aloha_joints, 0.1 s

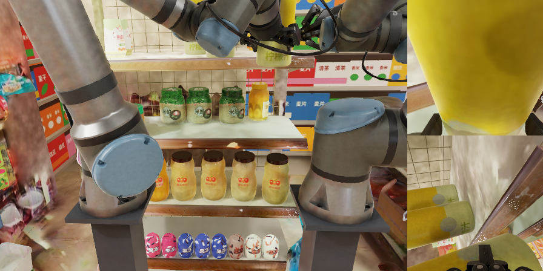R joints -99 -58 -148 -15 149 62, 308 -200 336, 53 77 -36, -31 -22 -93, 0. L joints -146 -74 -135 -10 120 -22, 264 -135 310, 80 -29 -53, -34 -94 0, 87. Camera -574 -11 380, 93 8 -36, 7 -100 -2
[-2.549, -1.288, -2.363, -0.182, 2.098, -0.378, 1.00, -1.719, -1.004, -2.584, -0.256, 2.593, 1.083, 0.00]

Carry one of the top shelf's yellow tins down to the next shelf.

[-2.561, -1.324, -2.380, -0.133, 2.113, -0.400, 0.54, -1.726, -1.044, -2.613, -0.211, 2.612, 1.063, 0.00]
